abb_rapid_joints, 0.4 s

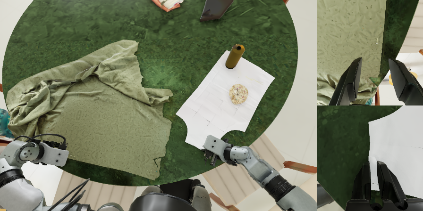R joints -59 -68 65 -11 49 21 35, 253 -88 15, 12 64 -76, 96 -26 -7, 8. L joints -99 113 -123 50 -18 -61 -62, 122 445 86, 6 -1 -100, -100 3 -6, 40. Camera 150 10 712, 33 16 -93, 20 -98 -9
T_ROB_R: MoveAbsJ [-59.0,-68.4,64.7,-10.5,48.8,21.4,34.9], vmax, fine, tool0;
T_ROB_R: g_MoveTo 8.5;
T_ROB_L: MoveAbsJ [-98.7,113.5,-123.0,50.1,-17.7,-60.9,-61.9], vmax, fine, tool0;
T_ROB_L: g_MoveTo 39.8;

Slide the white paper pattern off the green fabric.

T_ROB_R: MoveAbsJ [-59.3,-69.2,64.1,-9.8,48.0,20.9,34.2], vmax, fine, tool0;
T_ROB_R: g_MoveTo 0.0;
T_ROB_L: g_MoveTo 40.5;
